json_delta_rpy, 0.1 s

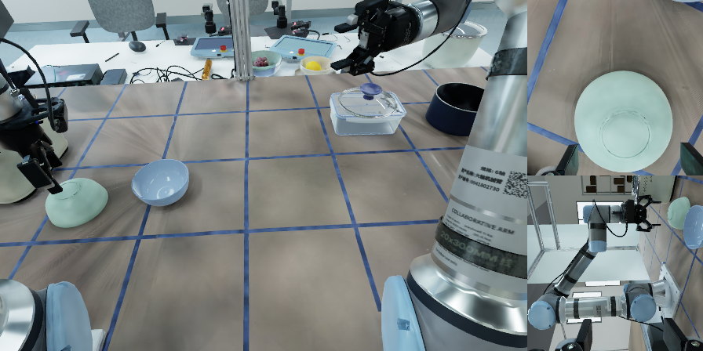R 504 -197 319, -43 90 -5, 2 -5 -100, 66. L 416 415 96, 0 0 -100, -90 -43 0, 87. Camera -20 -39 535, 69 -1 -73, -4 -100 -3

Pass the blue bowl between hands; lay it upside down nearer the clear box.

{"left": {"position": {"x": 1.1, "y": -19.8, "z": -0.3}, "rotation": {"roll": 1.0, "pitch": -0.6, "yaw": 0.0}, "grip": 1.00}}
